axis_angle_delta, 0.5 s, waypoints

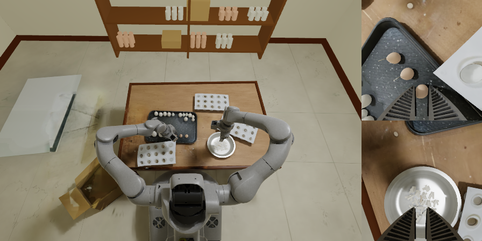R 439 -263 122, -1 -1 -100, 97 -26 0, 19. L 517 74 31, 25 -29 -93, -62 69 -38, 22. Camera -145 17 1382, 51 1 -86, -1 -100 -1

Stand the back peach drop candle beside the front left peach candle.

right position: 0.0 0.0 0.0; gripper: 2.0
left position: 0.1 0.0 0.0; rotation: 0.44 -0.73 -0.52 0.1; gripper: 3.7
